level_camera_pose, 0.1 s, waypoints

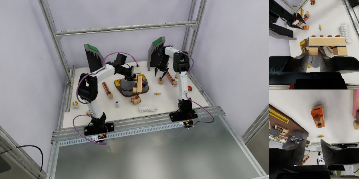R 201 910 1119, -20 97 -11, 90 14 -40, 53. L 1 790 963, 79 56 24, -6 46 -89, 31. Camera 999, 0 69 73, 100 0 0
R550728530480597489590514460053 L500698491579556524494546411031

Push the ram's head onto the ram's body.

R543717522464592484579521443054 L502693495574547549503570428000
